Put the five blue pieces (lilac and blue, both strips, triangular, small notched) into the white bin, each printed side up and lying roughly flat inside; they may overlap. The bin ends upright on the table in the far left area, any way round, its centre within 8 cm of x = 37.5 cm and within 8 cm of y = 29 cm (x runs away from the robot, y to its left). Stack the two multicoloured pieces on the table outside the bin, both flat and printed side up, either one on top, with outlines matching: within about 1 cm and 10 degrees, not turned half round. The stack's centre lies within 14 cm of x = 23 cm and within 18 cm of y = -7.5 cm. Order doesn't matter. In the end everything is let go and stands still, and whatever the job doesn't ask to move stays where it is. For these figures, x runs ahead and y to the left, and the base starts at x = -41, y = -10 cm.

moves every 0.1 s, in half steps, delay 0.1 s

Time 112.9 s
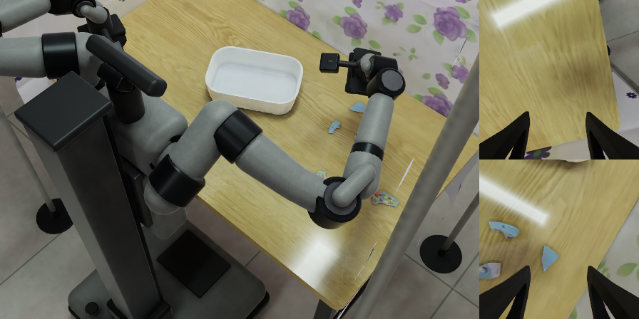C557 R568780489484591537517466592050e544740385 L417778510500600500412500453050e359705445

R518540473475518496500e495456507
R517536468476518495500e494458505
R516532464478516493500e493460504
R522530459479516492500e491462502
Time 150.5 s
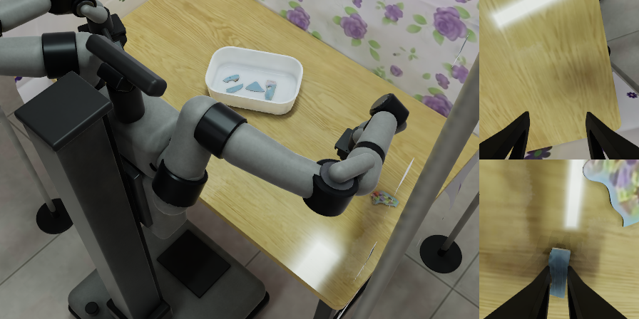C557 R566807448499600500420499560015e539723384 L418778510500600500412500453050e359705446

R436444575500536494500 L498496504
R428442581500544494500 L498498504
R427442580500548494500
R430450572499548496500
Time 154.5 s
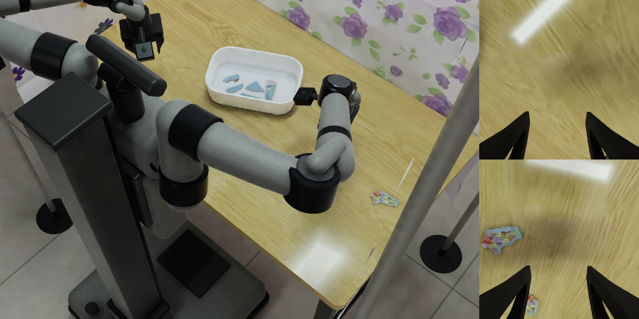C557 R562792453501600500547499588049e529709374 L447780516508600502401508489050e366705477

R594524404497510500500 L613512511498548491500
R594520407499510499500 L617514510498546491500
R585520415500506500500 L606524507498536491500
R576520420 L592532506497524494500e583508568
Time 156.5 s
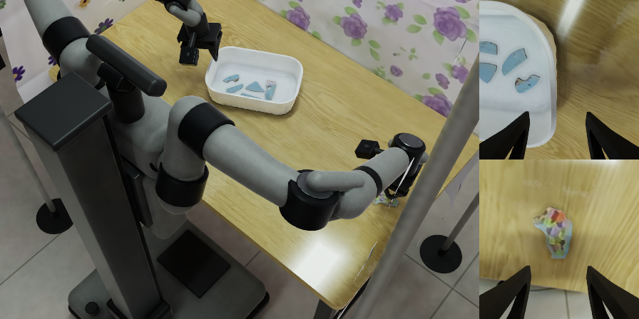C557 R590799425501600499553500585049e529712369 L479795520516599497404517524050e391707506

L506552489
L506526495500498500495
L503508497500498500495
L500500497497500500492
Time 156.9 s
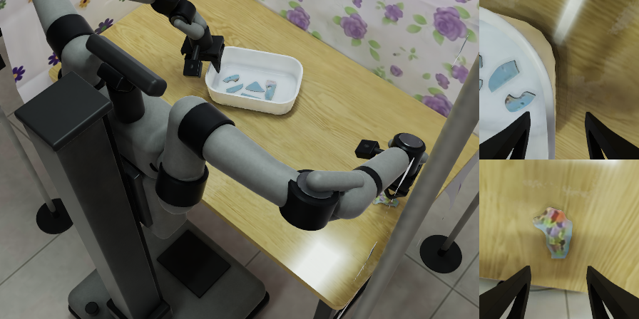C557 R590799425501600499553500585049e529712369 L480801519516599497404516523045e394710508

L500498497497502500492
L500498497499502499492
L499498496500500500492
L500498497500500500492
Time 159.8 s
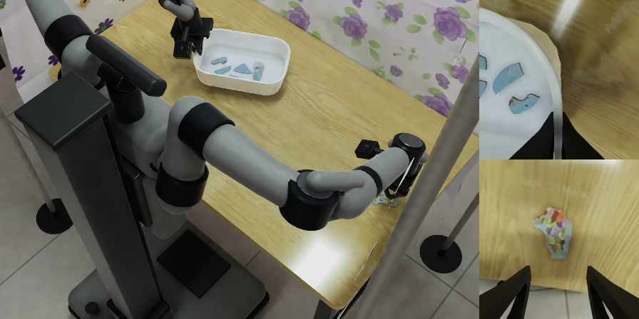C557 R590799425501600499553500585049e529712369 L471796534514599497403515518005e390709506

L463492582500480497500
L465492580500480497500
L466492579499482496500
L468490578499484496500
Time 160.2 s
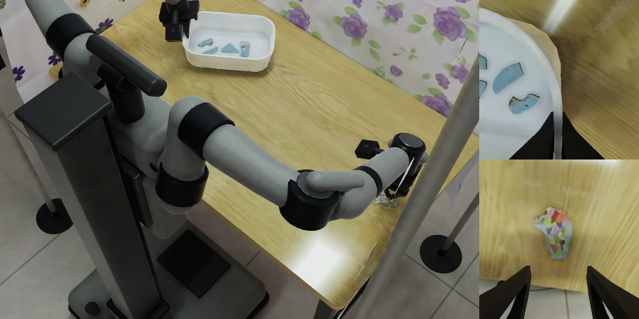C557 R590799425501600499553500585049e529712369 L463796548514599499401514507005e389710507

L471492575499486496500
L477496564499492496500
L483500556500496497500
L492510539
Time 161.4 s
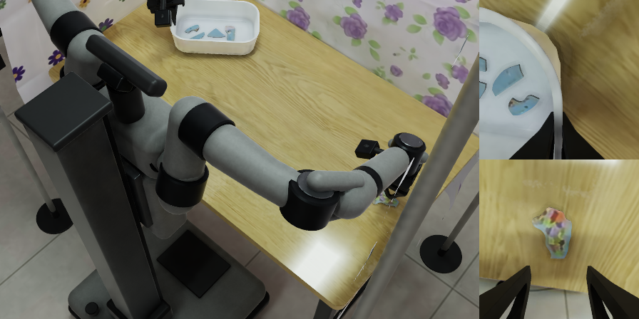C557 R590799425501600499552500585049e529712369 L454799562512599498401512502005e392714510

L506492500
L506494500
L503496500
L503496500
L501496501
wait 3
L508498503500492497500
L515500508502484496500
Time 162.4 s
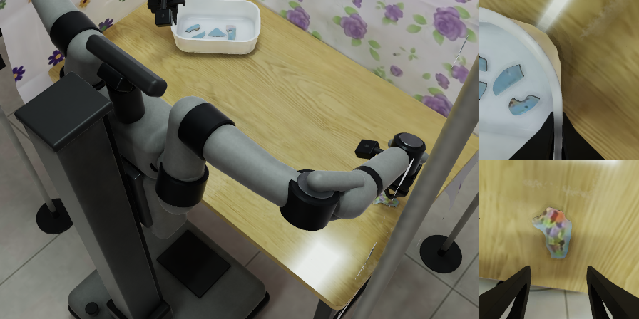C557 R590799425501600499552500585049e529712369 L455798562513599499401513499005e392713509

L518506508502476496500
L519512507502474496500
L511516503500484497500
L504516499
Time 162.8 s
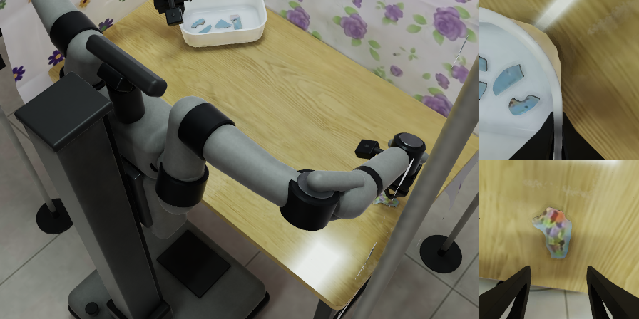C557 R590799425501600499552500585049e529712369 L458799564516599503403516484005e392713509

L502516496
L503510497
L501508499500500500536
L500506500500500500536
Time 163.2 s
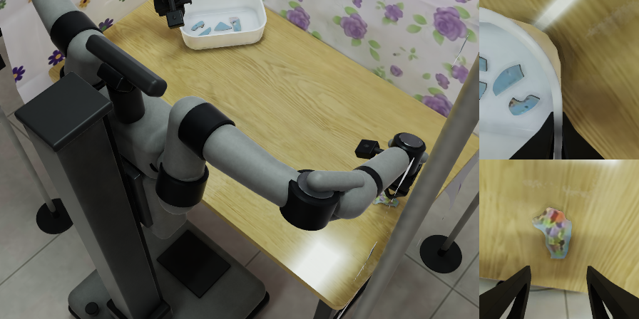C557 R590799425501600499552500585049e529712369 L458801564516599502403516484016e392714510

L497506500501502501525
L499506499501502501506
L497506497
L497504500
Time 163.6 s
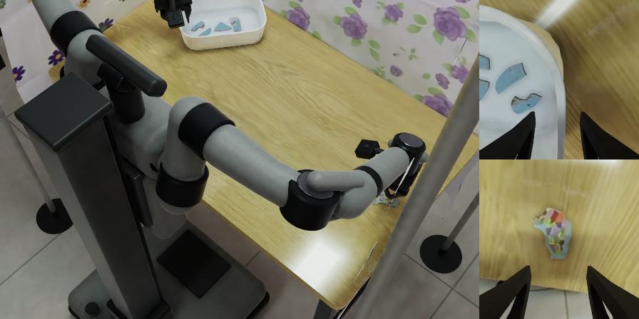C557 R590799425501600499552500585049e529712369 L459801564516599503403517484040e392714510

hold
L501480499
L504458499
L512430481499498501500
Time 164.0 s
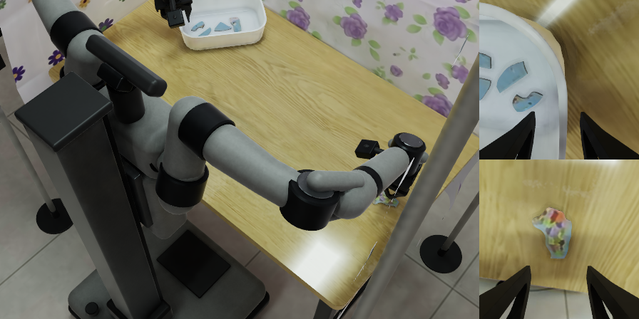C557 R590799425501600499552500585049e529712369 L459798564516599503403517485040e391712508

L516412464499496501500
L506416432500488506500
L489430407499482511500
L455464390495478515500
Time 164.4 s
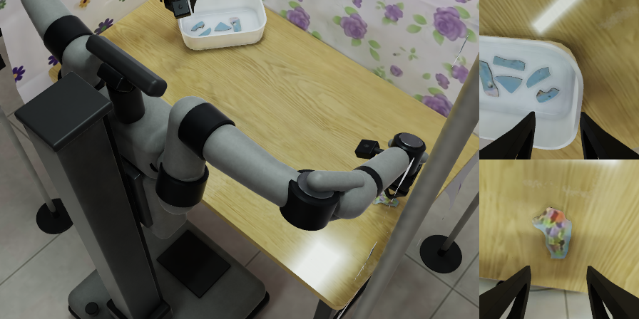C557 R590799425501600499552500585049e529712369 L462783551513599504403513478040e385706501

L432482395495474515500
L416494395494474514500
L419492395495476512500
L430490404497480508500
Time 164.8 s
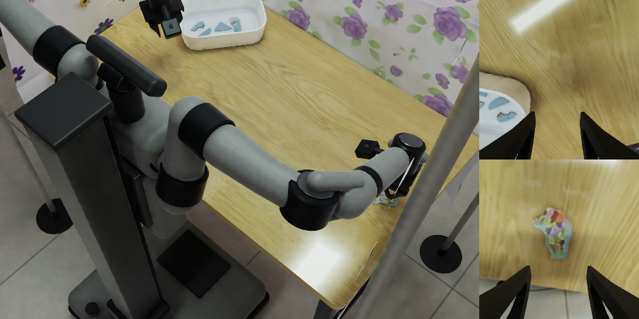C557 R590799425501600499553500585049e529712369 L451781532503600502407504464040e374703488

L436492415497486506500
L449494438498492504500
L460494453
L477496475
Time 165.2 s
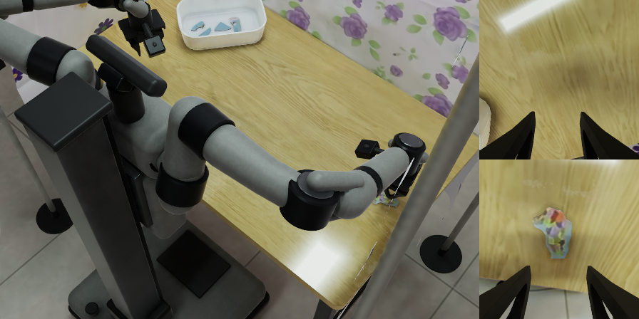C557 R590799425501600499553500585049e529712369 L440780516500600500410500457040e363706473

L488500489
L494500500
L496500498
L494500497
L494500497
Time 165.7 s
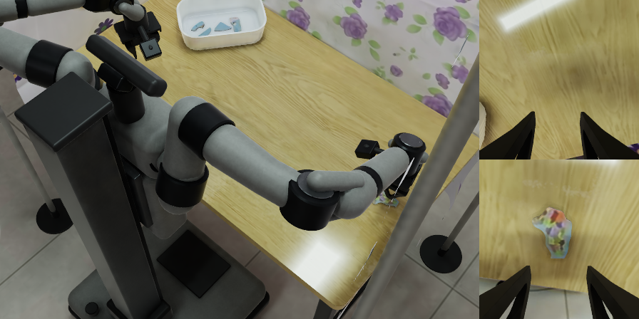C557 R590799425501600499552500585049e529712369 L438780514501600500410501456040e361707469

L496500498
hold
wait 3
R497516500
R497534500
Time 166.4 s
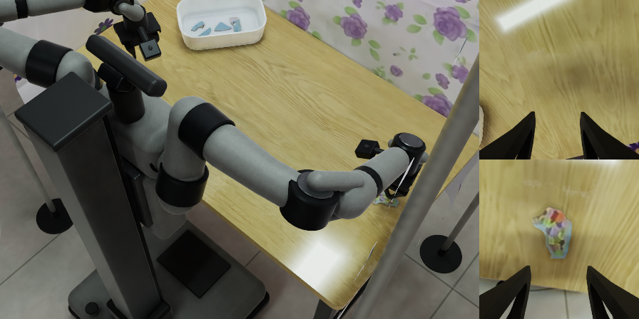C557 R591799425501600500552500585049e529713370 L438780514500600500410500456040e361707469

R496546501
R493552498
R497542494
R500530494
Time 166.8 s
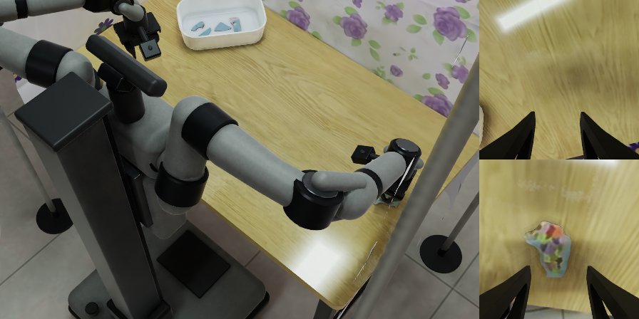C557 R589808426500600500552500586049e531715371 L438780514500600500410500456040e361707469

R502518496
R502514496
R502514496
R502514496
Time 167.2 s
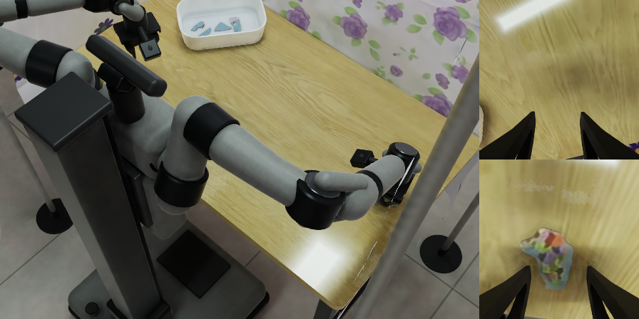C557 R590810426501600500552500586049e532716372 L438780514500600500410500456040e361707469

R499510496500500500495
R500506494500500500495
R502502493500500500492
R502502493499500499492
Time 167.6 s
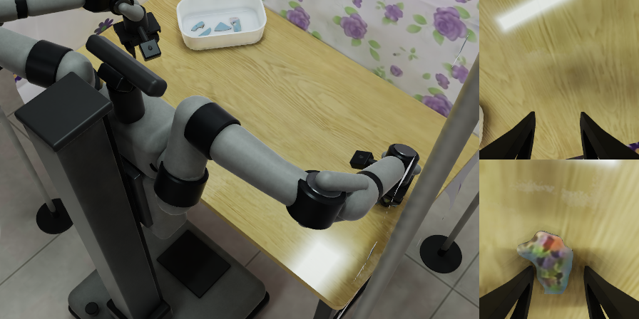C557 R590811426501600500551499586043e532717372 L438780514500600500410500456040e361707469

R500502494499500499492
R499502496499500501492
R502500496500502500492
R500500497500502500492
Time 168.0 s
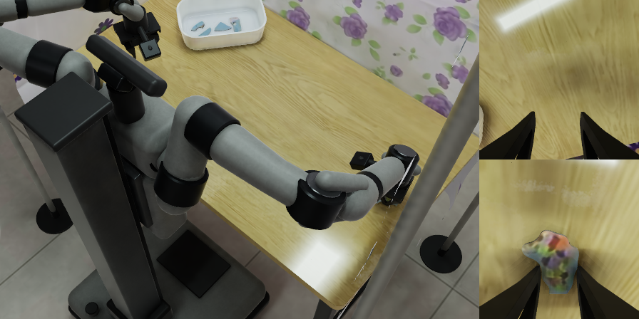C557 R590812426501600500551499586031e532717372 L438780514500600500410500456040e361707469

R499500499500500500492
R499500499500500500495
R499500499500500500495
R499500499500500500506
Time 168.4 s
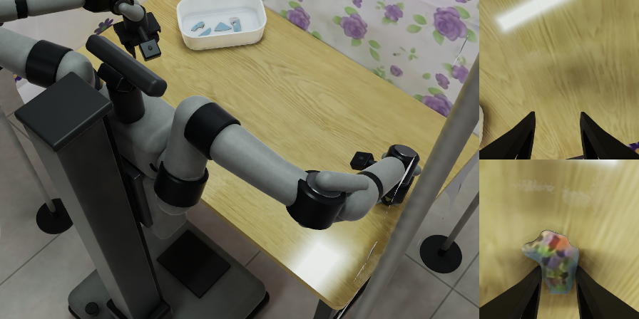C557 R590812426501600500551499586030e532717372 L438780514500600500410500456040e361707469

hold
hold
hold
R493488507
R484478515
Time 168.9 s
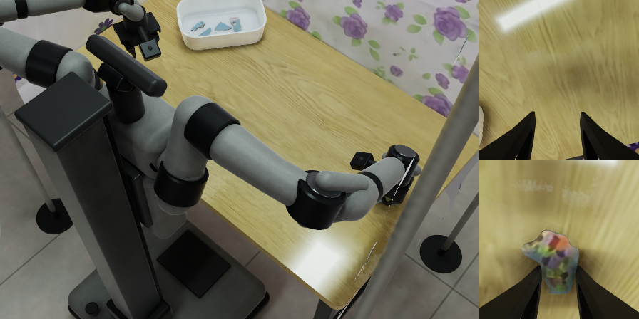C557 R590812426502600500552499586030e532716372 L438780514500600500410500456040e361707469

R469476531499488501500
R461472546500476500500
R455476554500460500500
R449480557500450500500
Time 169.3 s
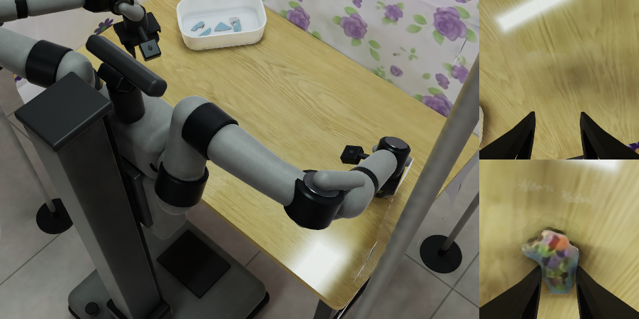C557 R582809432501600500539500592030e531715372 L438780514500600500410500456040e361707469

R452484554500446500500
R455482554500446500500
R461482549500446497500
R463478552502446496500
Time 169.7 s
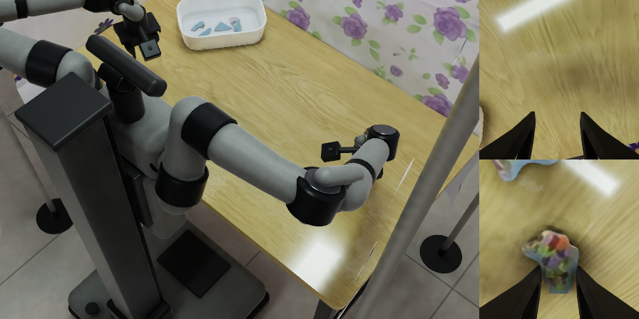C557 R573808440500600499508501600030e532716373 L438780514500600500410500456040e361707469

R463480555503446497500
R465480556504446499500
R462480556503444500500
R460482555501446499500
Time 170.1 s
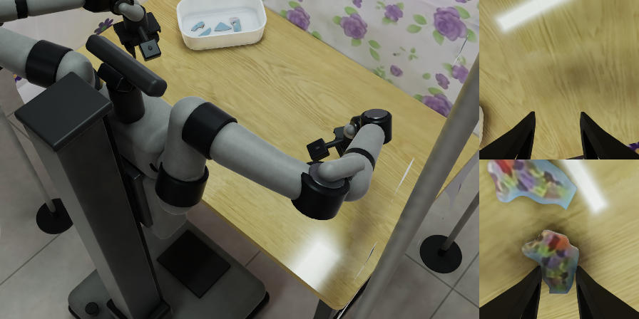C557 R565807448500600499471501596030e535717377 L438780514500600500410500456040e361707469

R459490559503446497500
R457496560504446499500
R453500561504452499500
R452508557503460500500
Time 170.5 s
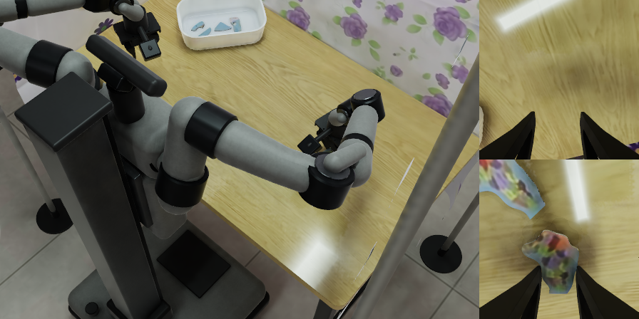C557 R557806457501600500439500579030e538720384 L438780514500600500410500456040e361707469

R461510546501474499500
R470512541501488499500
R486510526
R498512513
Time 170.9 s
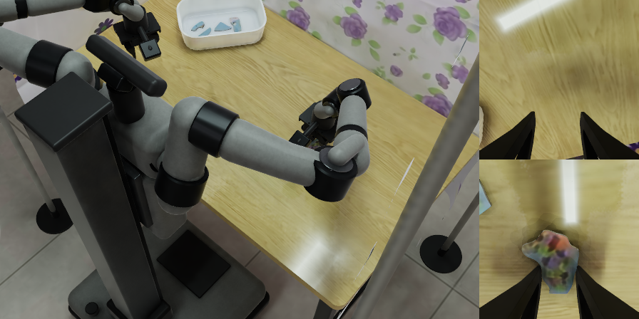C557 R549809465499600501428499569030e540724389 L438780514500600500410500456040e361707469

R504506504500498497514
R503498506501498499512
R504494507501498499508
R504492507
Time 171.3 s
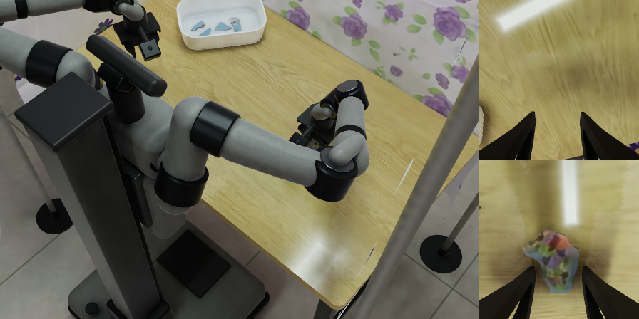C557 R549812465500600501427499569041e541725390 L438780514500600500410500456040e361707469

R503494506
R503492506
R503472492501512499540
R503454476501524499540
R508456455499540496531
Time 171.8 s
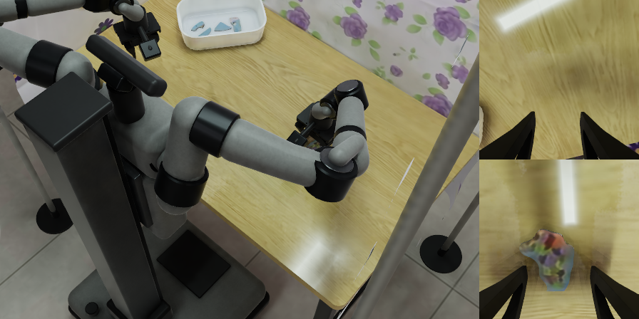C557 R548808464499600502432498574076e539723387 L438780514500600500410500456040e361707469

R511472444497552497511
R507484442496556498500
R507486445496556498500
R505482452497554500500
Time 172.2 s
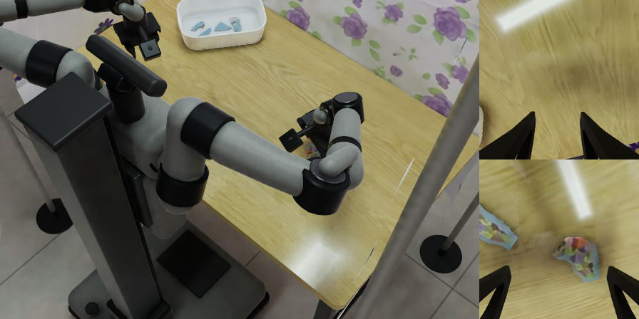C557 R549804455501600502464499593086e533715377 L438780514500600500410500456040e361707469

R504484451497554500500
R504486445497554500500
R503484441497554500500
R503480438497542500500
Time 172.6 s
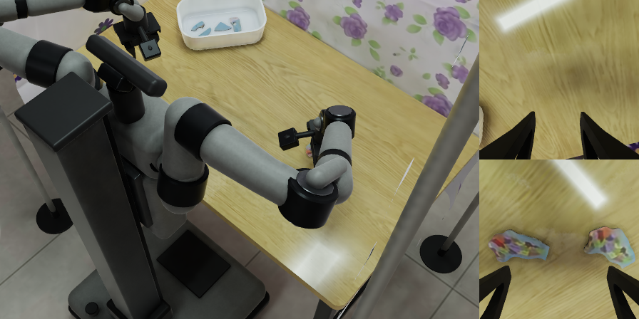C557 R550802446501600501502499600086e526711368 L438780514500600500410500456040e361707469

R503476438497530500500
R501484462497516500500
R501492483499506501500
R493498495
